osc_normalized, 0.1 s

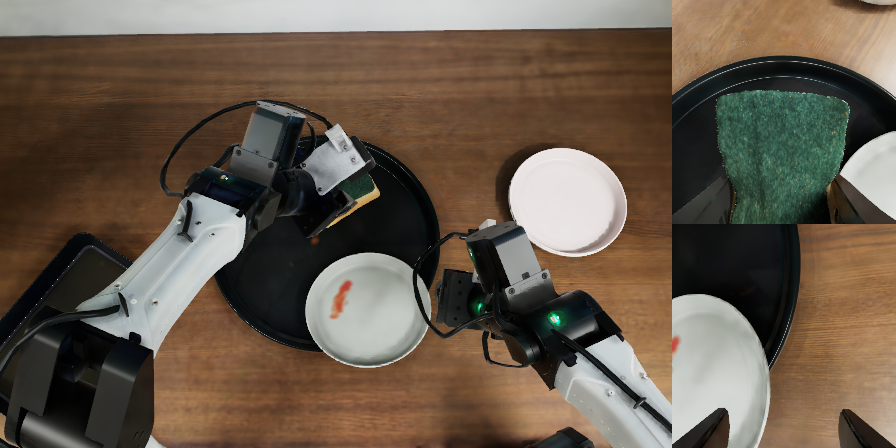R 235 -147 117, 40 16 -90, -8 -97 -21, 53. L 373 9 147, 33 -59 -74, -86 -51 2, 45. Camera 24 27 901, 37 -1 -93, -2 -100 1

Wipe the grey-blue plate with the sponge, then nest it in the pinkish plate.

[-0.023, 0.043, -0.010, 0.000, 0.009, 0.002, -0.14, 0.000, 0.000, 0.000, 0.000, 0.000, 0.000, 0.11]
